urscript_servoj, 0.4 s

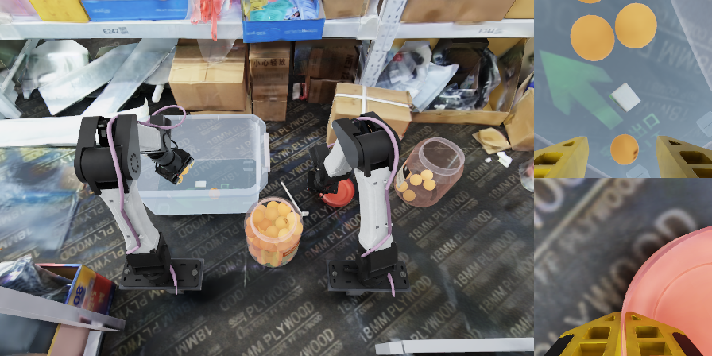R joints 17 128 45 12 7 24, 343 -189 32, 35 -3 -94, -14 -99 -2, 1. L joints 5 109 52 -21 9 -52, 338 272 128, 21 -14 -97, 80 -54 25, 44. Camera -197 -12 1011, 50 1 -86, 1 -100 0
servoj([0.2920, 2.2411, 0.7927, 0.2109, 0.1286, 0.4189]) # right
rq_move(252) # right
servoj([0.0844, 1.9078, 0.9065, -0.3709, 0.1579, -0.9062]) # left
rq_move(136) # left

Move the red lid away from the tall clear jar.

servoj([0.3139, 2.3101, 0.8304, 0.2260, 0.1599, 0.4644]) # right
rq_move(255) # right
